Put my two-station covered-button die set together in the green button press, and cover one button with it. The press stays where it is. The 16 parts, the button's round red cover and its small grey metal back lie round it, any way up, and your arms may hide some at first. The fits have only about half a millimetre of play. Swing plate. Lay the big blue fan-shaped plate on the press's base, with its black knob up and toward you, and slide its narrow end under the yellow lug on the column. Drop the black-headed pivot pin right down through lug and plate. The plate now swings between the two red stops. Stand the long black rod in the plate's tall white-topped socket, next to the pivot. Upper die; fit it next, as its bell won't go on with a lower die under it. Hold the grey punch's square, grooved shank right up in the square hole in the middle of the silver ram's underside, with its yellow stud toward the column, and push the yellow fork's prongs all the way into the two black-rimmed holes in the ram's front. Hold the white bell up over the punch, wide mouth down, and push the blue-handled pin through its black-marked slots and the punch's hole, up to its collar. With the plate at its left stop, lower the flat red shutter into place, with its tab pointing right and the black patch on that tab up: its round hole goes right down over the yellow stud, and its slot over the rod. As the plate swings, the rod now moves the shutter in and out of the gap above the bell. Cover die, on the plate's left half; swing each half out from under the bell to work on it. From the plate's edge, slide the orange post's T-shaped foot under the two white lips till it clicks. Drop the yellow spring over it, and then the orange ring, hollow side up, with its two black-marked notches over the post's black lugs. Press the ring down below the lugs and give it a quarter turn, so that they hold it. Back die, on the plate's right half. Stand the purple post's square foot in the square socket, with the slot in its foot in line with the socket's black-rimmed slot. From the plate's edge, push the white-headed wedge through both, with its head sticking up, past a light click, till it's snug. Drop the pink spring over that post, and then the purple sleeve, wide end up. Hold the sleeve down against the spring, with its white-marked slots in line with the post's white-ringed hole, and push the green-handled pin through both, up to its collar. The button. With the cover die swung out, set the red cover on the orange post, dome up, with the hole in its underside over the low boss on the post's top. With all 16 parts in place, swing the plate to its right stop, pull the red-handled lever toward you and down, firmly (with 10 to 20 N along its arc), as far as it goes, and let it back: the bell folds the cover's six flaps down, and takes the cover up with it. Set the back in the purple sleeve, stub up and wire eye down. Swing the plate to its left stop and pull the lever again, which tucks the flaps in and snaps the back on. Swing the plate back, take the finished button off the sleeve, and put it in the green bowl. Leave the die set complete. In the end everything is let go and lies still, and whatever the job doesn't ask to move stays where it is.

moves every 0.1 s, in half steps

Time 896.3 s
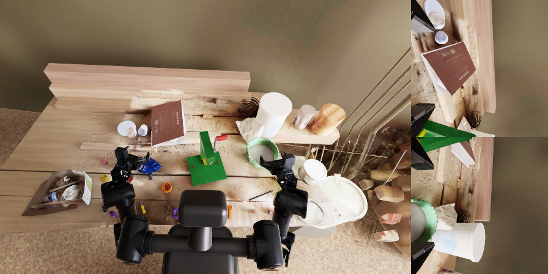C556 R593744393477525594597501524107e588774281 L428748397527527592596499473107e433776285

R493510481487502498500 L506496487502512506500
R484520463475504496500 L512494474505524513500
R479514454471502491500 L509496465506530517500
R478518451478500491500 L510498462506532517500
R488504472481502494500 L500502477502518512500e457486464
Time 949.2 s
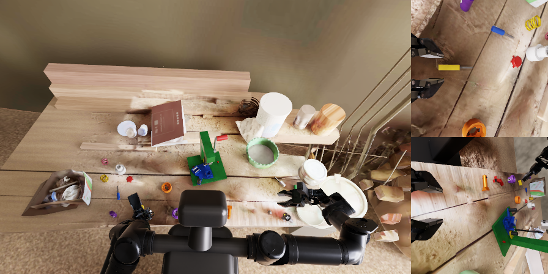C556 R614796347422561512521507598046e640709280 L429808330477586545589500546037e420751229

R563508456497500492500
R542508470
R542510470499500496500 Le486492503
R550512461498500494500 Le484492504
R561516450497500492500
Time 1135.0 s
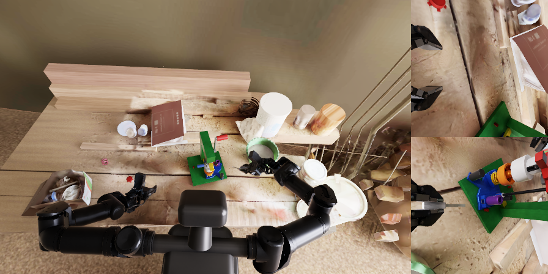C556 R566806397433571522532501595012e626726313 L431807369518571568597499475062e377711285

R449508518503486501490 L449494525501486502500
R455512516503488501490 L450494527503484501500
R453518517503488501490 L441494530502480499500
R440522517501486502490 L429494532502478499500
R458516513501490502490 L451494524502484499500
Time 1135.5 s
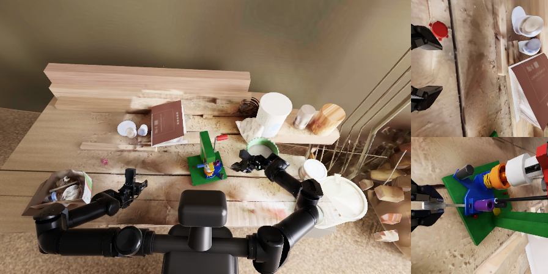C556 R552811401430570514520501598012e618731321 L415807375506571570600500491062e376711283

R481506507 L451494524500484500500
L440494528500480500500
L430492536503478501500
L452494526503486501500
L452494526502486499500
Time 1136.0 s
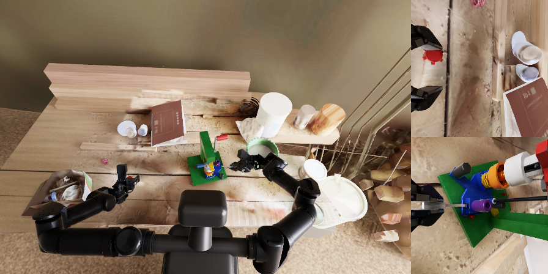C556 R552811401430570514520500598012e617732322 L403806380496571570600500505062e377710284

L442494527502480499500
L431492533503478501500
L454494525500486500500
L452492526500486500500
L443494529502482499500
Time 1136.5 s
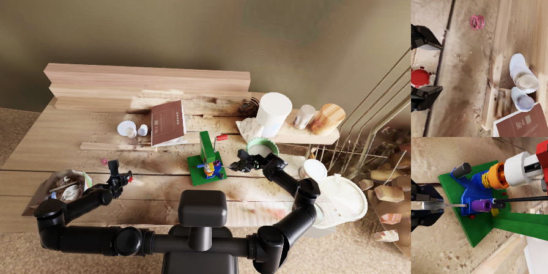C556 R552811401430570514520500598012e617732322 L389806386485571568598500521062e377710287

L431492533503478501500
L453494523500484500500
L453494523500486500500
L443494529502482499500
L431494533503478501500
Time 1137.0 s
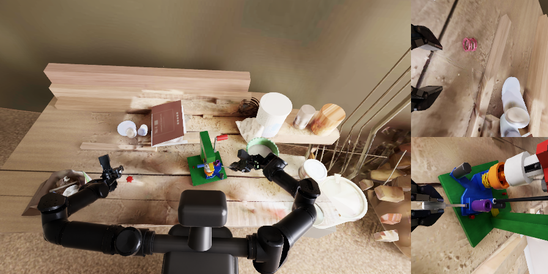C556 R552811401430570514520500598012e617732322 L374805392474571565593500537062e378709293

L453496523501486502500
L453498523500486500500
L444500529500482500500
L441498532503482501500
L458500524500488500500
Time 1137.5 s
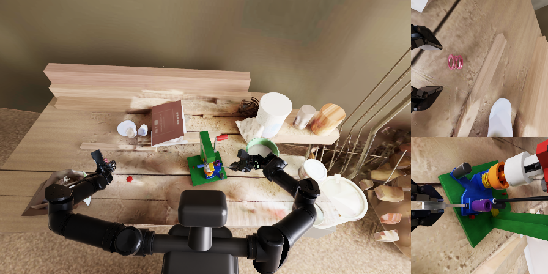C556 R552811401430570514520500598012e617732322 L361805399464571561586500550062e380709301

L471510519500494500500
L480514522500496500500
L485518516
L486514516
L489510510500498500500
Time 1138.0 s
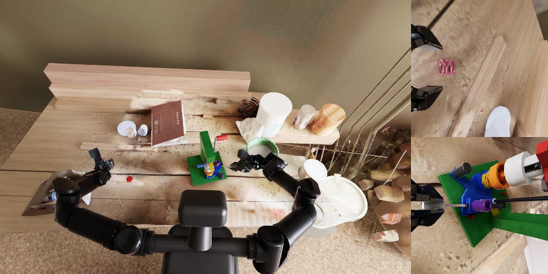C556 R552811401430570514520500598012e617732322 L356809403463571559585500553062e383710308

L493508509
L495506510
L493506511
L493506509502498499500
L495506508
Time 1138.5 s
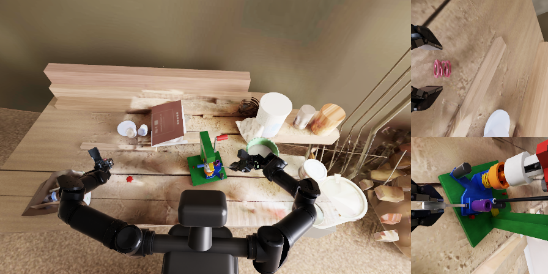C556 R552811401430570514520500598012e616732322 L353811405462571559584500554062e384712311

L498504505
hold
hold
L503498503
L503498503
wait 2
R494500502
R489500504
R491500505
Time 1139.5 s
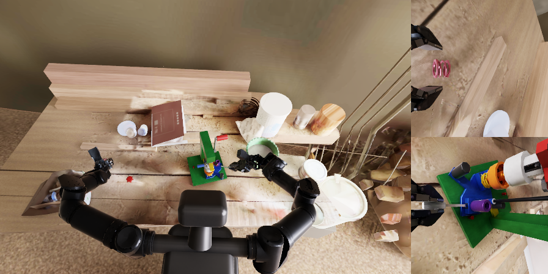C556 R551811401430570514520500598012e616732322 L353811405462571559584500554062e384712311

R491498505
R489498506
R489498504
R487496505
R485496505
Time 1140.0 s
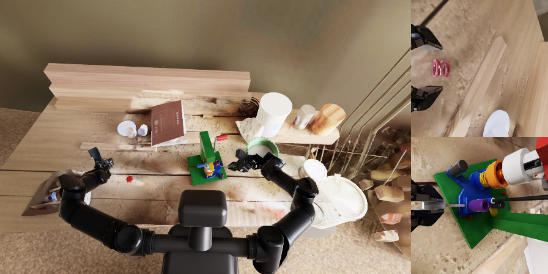C556 R549811402430570514520501598012e615733323 L354811405462571559584500554062e384712311

R485494505
R487496505
R484496504
R486496503
R484496504
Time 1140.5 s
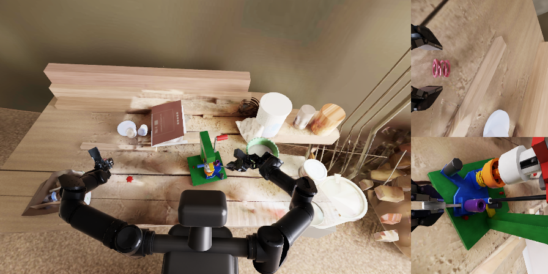C556 R547811402430570514520500598012e614733324 L354811405462571559584500554062e384712311

R482496504501498502490
R484496504
R486496503
R484496504
R484496504
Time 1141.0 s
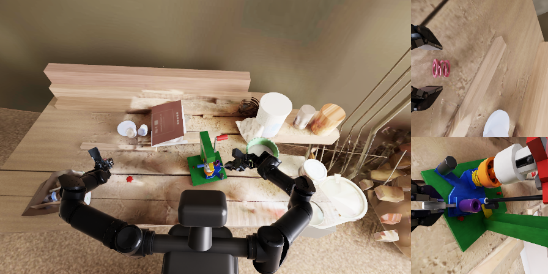C556 R544811403429569514519500598012e613733325 L354811405462571559584500554062e384712311

R484496502
R484496502
R486496503
R484498504
R480498503
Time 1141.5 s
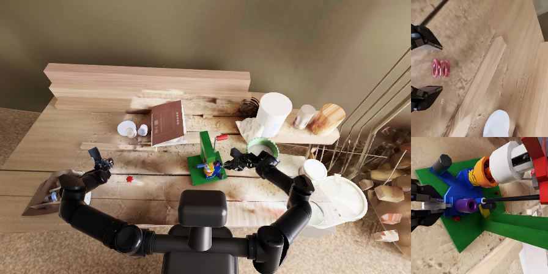C556 R542811403430570514519500598012e612733326 L354811405462571559584500554062e384712311

R482498502
R500500500
hold
hold
hold
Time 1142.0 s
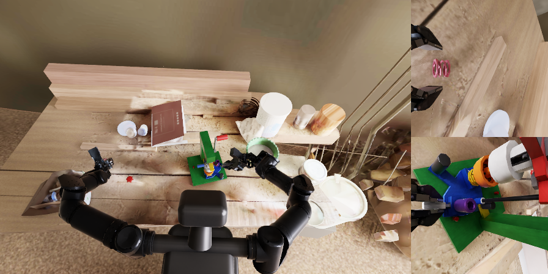C556 R541811404429569514519500598012e612733326 L354811405462571559584500554062e384712311

hold
hold
R496500501
hold
hold
hold
R492500501
R490500502
R490500502
R490500502
R492500501
R494500500
R494500500
R494500500
R494500500
R496500499
R494500500
R494500500
R494500500
R494500500
R494500500
R496500499
R496500499
R496500499
R500500500
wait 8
R502498499499500496490
R500498500
R498498501
R494498500
R490498502
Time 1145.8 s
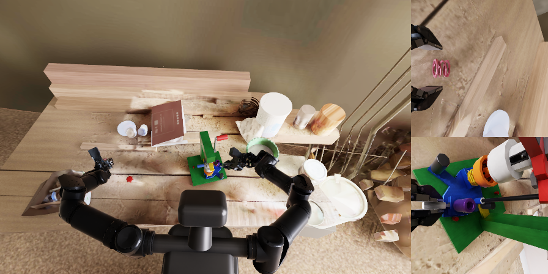C556 R541810404430570514519500598012e612733326 L354811405462571559584500554062e384712311

R487496500
R487496500
R485496501
R483496500
R483496500
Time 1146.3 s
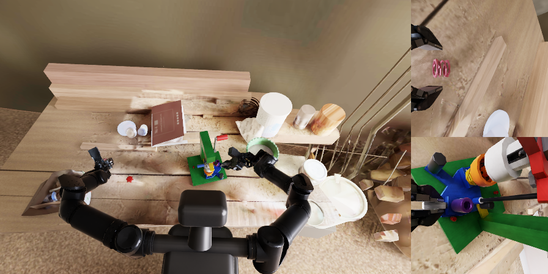C556 R540810404431571514520500598012e611733327 L354811405462571559584500554062e385712312

R485496499
R487496498
R487496498
R487496500
R487496500
R487496498
R489496498
R494498500 L493512511
R500500500500500500490 L487524522
R498500501500500500515 L483532523
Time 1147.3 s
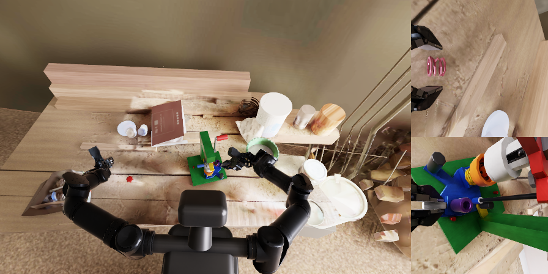C556 R540810404431571514520500598013e611733327 L352813409462571560584499554062e387714315

R498498501500500500515 L480534522
R498498501500500500513 L487524511
L494510500
R512486498 L498504494
R522476496 L499502496
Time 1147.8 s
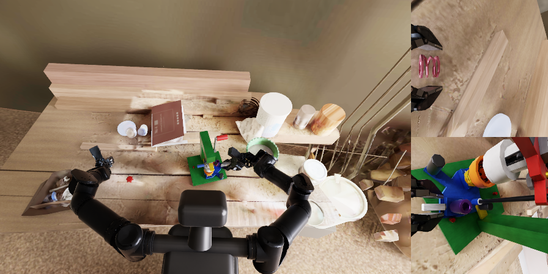C556 R541809403431571513519501598026e612732326 L351817411462571560584500554062e390718319

R529472498 L497502497
R517480500 L497500497
R513482502 L497500497
R513484500 L497502497
R516482503 L497500497
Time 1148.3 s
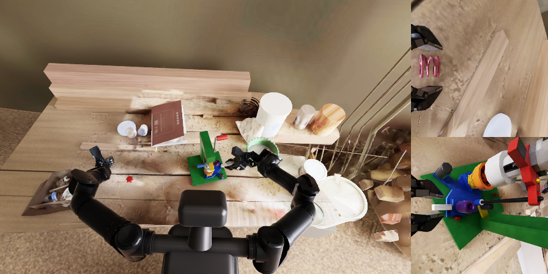C556 R544806402431571513520501598026e615730324 L351817411462571560584500554062e390718319

R511484502 L497500497
R510484503 L497500497
R511486500 L495500498
R511486502 L495500498
R510488503
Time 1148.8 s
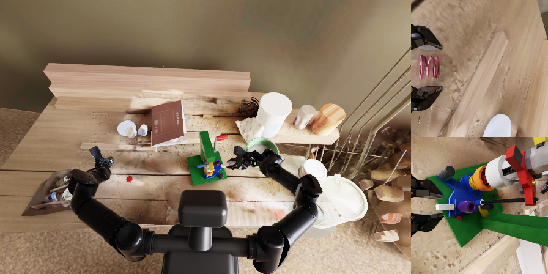C556 R547803402431571513520501598026e617729323 L351817411462571560584500554062e390718319

R505490502 L497502499500500500460
R503494503 L497502499500500500460
R501494504 L499502498500500500471
R501494504 L502500499500500500487
R501496504 L502500499500500500487
